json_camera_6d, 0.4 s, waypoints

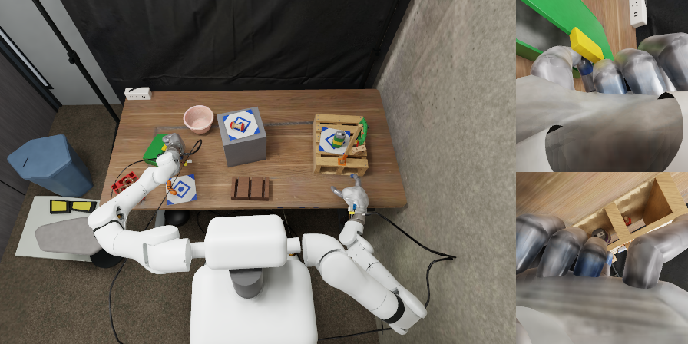R 382 58 1388, -47 -37 80, -86 39 -32, 95, tips -57 -118 216, -67 -232 217, -19 -163 137, 1 -167 131, 22 -172 125. L -436 -111 1496, -76 2 65, 35 -83 44, 0, tips -34 156 208, -37 179 212, -11 152 136, 10 155 132, 31 158 127. Camera 1350, -1 -46 -89
{"right": {"position": [0.382, 0.058, 1.388], "rotation": [0.190, 0.844, 0.502, -0.863, 0.387, -0.324], "gripper": 0.095, "thumb": [-0.057, -0.118, 0.216], "index": [-0.067, -0.232, 0.217], "middle": [-0.019, -0.163, 0.137], "ring": [0.001, -0.167, 0.131], "little": [0.022, -0.172, 0.125]}, "left": {"position": [-0.436, -0.111, 1.496], "rotation": [-0.551, -0.562, -0.617, 0.352, -0.827, 0.439], "gripper": 0.000, "thumb": [-0.034, 0.156, 0.208], "index": [-0.037, 0.179, 0.212], "middle": [-0.011, 0.152, 0.136], "ring": [0.010, 0.155, 0.132], "little": [0.031, 0.158, 0.127]}}

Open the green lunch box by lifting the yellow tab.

{"right": {"position": [0.382, 0.058, 1.388], "rotation": [0.189, 0.845, 0.501, -0.863, 0.386, -0.326], "gripper": 0.095, "thumb": [-0.057, -0.118, 0.216], "index": [-0.067, -0.232, 0.217], "middle": [-0.019, -0.163, 0.137], "ring": [0.001, -0.167, 0.131], "little": [0.022, -0.172, 0.125]}, "left": {"position": [-0.490, -0.161, 1.448], "rotation": [-0.548, -0.554, -0.627, 0.349, -0.832, 0.430], "gripper": 0.000, "thumb": [-0.034, 0.156, 0.208], "index": [-0.037, 0.179, 0.212], "middle": [-0.011, 0.152, 0.136], "ring": [0.010, 0.155, 0.132], "little": [0.031, 0.158, 0.127]}}
